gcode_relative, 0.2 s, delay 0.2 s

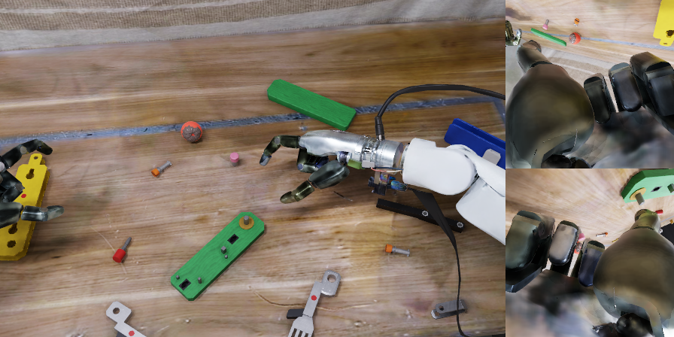R 556 -86 69, -18 76 -62, -96 -28 -6, 67, tips -18 -122 248, -17 -203 248, 5 -144 145, 30 -140 147, 46 -147 132. L 554 288 141, 19 -74 -64, 98 17 9, 95, tips -58 114 236, -59 224 231, -22 150 141, 1 149 140, 15 160 128. Camera 29 42 881, 57 -9 -82, -15 -99 0

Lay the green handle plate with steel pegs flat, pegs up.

T1 G91 G1 X-6.6 Y11.2 Z-1.7 A-3.0 B-1.1 C3.7 S66.6
